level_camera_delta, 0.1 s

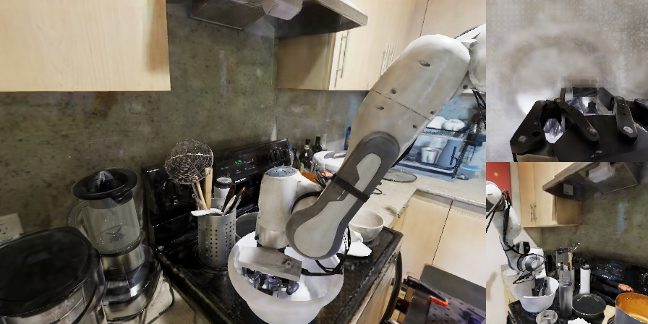R 80 525 519, 1 100 3, -96 0 27, 56. Camera 548, 1 31 95, 100 -3 0

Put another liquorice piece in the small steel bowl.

R496501498498499501499
